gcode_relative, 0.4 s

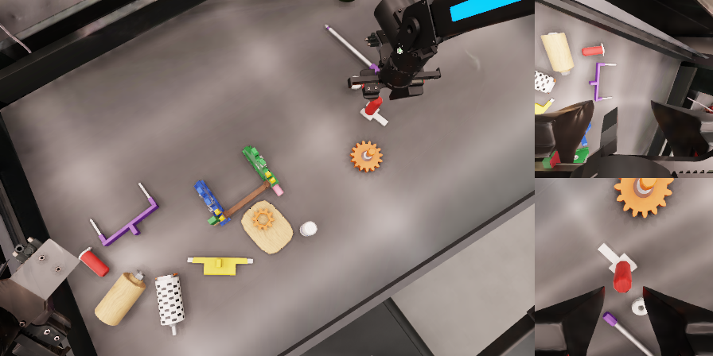R 409 -347 94, -2 0 -100, 52 85 -1, 40. L 444 312 312, 46 6 -88, 87 17 47, 71. Camera 298 22 767, 16 -11 -98, -58 -81 -1

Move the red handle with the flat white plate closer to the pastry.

T1 G91 G1 X-1.2 Y-1.0 Z-11.8 A0.1 B0.0 C-0.2 S39.6
T2 G91 G1 X0.0 Y0.0 Z0.0 A0.0 B0.0 C0.0 S71.0
